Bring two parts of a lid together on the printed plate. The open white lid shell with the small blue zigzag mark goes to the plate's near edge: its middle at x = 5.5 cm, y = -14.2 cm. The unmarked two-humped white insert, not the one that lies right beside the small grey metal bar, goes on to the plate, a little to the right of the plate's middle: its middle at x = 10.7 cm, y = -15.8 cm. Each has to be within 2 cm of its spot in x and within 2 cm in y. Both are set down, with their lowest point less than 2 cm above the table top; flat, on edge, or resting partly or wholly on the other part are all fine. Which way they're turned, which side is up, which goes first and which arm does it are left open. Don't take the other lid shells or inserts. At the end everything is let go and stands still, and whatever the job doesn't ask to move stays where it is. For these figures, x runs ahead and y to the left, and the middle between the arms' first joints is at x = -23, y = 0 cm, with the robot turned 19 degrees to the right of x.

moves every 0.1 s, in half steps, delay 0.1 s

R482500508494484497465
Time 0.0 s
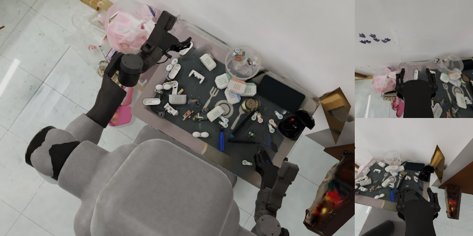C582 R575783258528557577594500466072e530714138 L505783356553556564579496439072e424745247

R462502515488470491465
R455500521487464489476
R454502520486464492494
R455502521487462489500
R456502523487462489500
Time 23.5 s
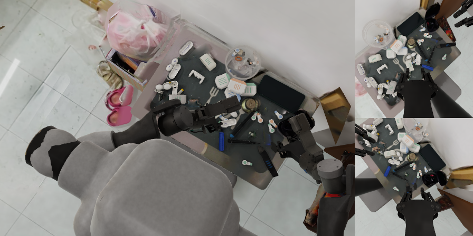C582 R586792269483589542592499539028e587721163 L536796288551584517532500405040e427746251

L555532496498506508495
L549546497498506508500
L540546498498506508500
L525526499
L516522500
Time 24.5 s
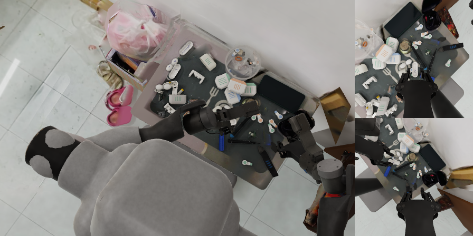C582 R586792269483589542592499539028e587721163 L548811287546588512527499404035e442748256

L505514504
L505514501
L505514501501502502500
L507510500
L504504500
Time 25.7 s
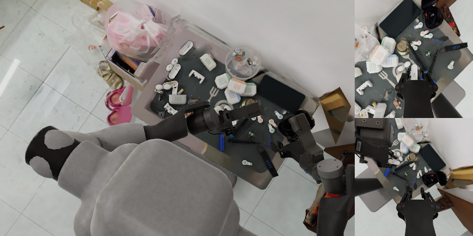C582 R586792269483589542592499539028e587721163 L551816287545588512526499403035e444748259

L500514500
L500512500
L500510500e497498515
L501510502e497498518
L499508505503500501476
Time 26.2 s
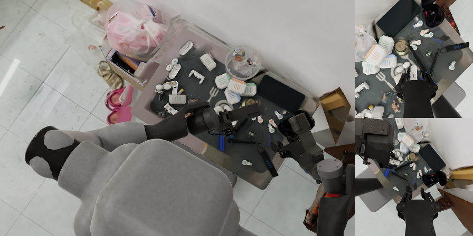C582 R586792269483589542592499539028e587721163 L551818286546588511526499403035e444748260

L499504503503500501476
L500502500500500500484
L499502498500500500490
L499502498500500500490
L499502498500500500490
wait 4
L497494499501500495490
L497488499501500490490
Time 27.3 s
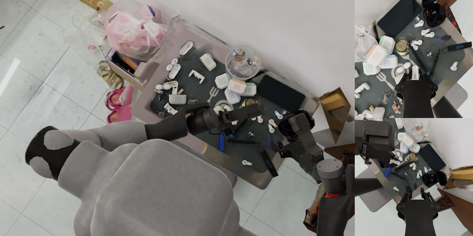C582 R586792269483589542592499539028e587721163 L551819287546588512526500403021e443747261

L497486502503500489490
L497486502504500486490
L493486504506500483490
L489490504504500484490
L488492503504500484490
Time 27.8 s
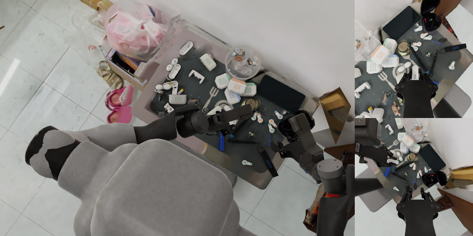C582 R586792269483589542592499539028e587721163 L550816287556581515525500403021e435747260

L487494505504500484490
L484496505504500484490
L488500507502500492490
L491504505
L499504505
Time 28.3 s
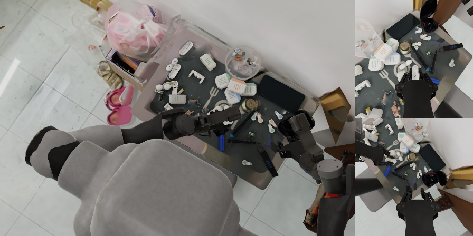C582 R586792269483589542592499539028e587721163 L547816287565574517525500403021e428746259

L499504505
L500502504
L503500505
L503500505
L502498503
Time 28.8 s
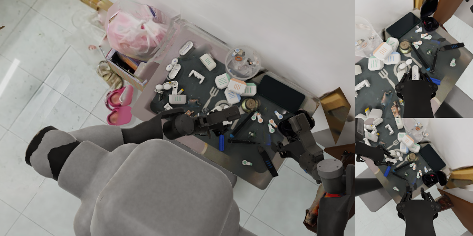C582 R586792269483589542592499539028e587721163 L546817287565574517525500403021e428746259

hold
hold
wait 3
L501498502500500500514
L501500502500500500508
L501498502502500499505
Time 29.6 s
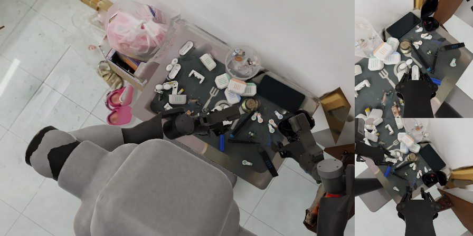C582 R586792269483589542592499539028e587721163 L546817288565574517525500403027e428746259

hold
hold
hold
L499486498
L499472498
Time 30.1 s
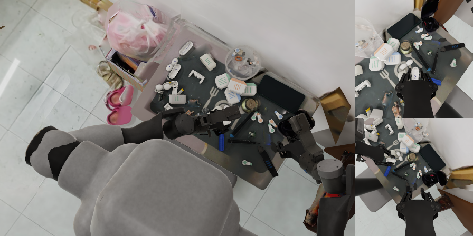C582 R586792269483589542592499539028e587721163 L547817288565574517525500403029e427746259

L493444500
L483422503
L459408505499500498510
L434406506499500498510
L452446505500498500507
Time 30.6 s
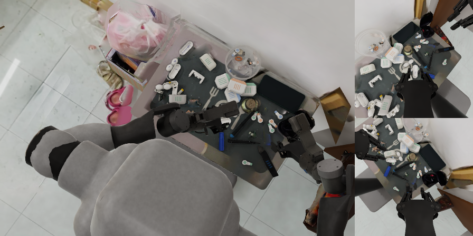C582 R586792269483589542592499539028e587721163 L541800288565574517525500403035e421744259

L485482502
hold
hold
hold
hold
